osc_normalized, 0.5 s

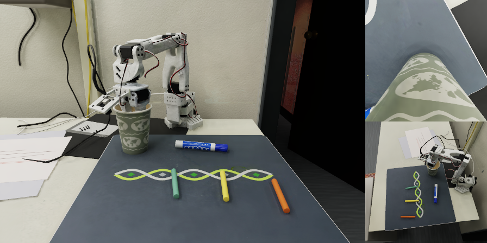R 174 -66 64, 1 2 -100, -42 -91 -2, 16. Camera 662 124 266, -92 -17 -35, -19 98 1

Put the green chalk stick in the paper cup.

[-0.002, 0.003, 0.059, -0.018, -0.044, -0.001, 0.73]
